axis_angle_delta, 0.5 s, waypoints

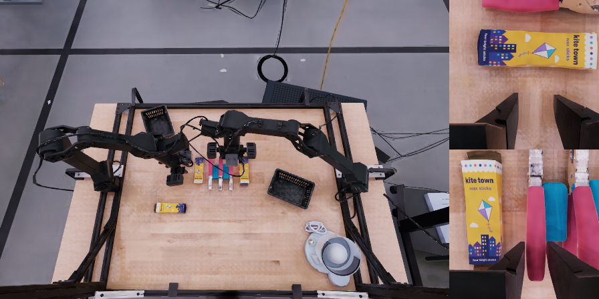R 87 -4 57, -19 0 -98, 0 100 0, 15. L 64 176 35, 0 -40 -92, -100 -2 1, 27. Camera -303 11 1034, 41 1 -91, 1 -100 -1

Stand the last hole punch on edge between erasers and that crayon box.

right position: 0.0 0.3 -0.3; rotation: 0.95 -0.11 0.30 0.2; gripper: 0.0
left gripper: 2.8
